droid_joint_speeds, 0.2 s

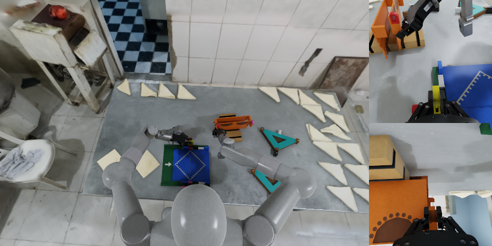R joints 86 48 -105 -98 -66 -12 45, 589 -175 104, 75 7 -66, -9 100 0, 12. L joints -72 25 98 -46 -66 -13 -63, 516 5 83, -3 -91 -42, -100 3 0, 11. Camera 14 45 1227, 49 -1 -87, -1 -100 0

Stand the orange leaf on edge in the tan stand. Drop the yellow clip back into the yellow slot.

[-0.03, -0.02, 0.00, 0.03, -0.04, 0.04, -0.02, 1.00, 0.00, 0.00, 0.00, 0.00, 0.00, 0.00, 0.00, 1.00]
